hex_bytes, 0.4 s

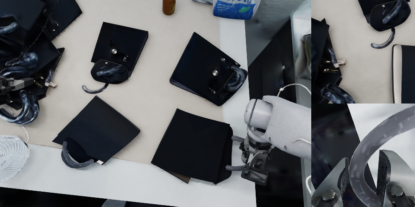R 335 792 35, 16 88 -44, -87 34 36, 28. L -391 567 277, 43 57 70, 84 1 -54, 121. Camera 909, 0 96 29, 100 0 0

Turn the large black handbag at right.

68F8DE73B89775A654FFF800800800800800800000
